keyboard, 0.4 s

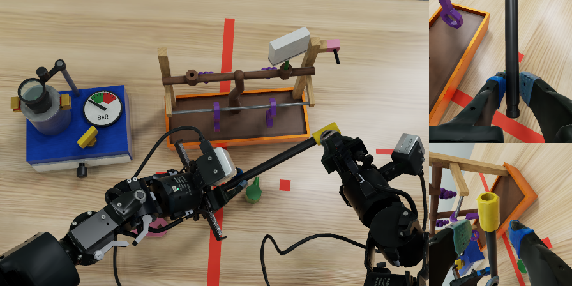R 179 772 268, -27 53 81, 48 80 -37, 36. L 41 825 227, 79 51 34, 41 -2 -91, 14. Camera 910, 0 94 33, 100 0 0

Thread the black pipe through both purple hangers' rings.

R> a4 f6 w9 j1 x1 L> x14
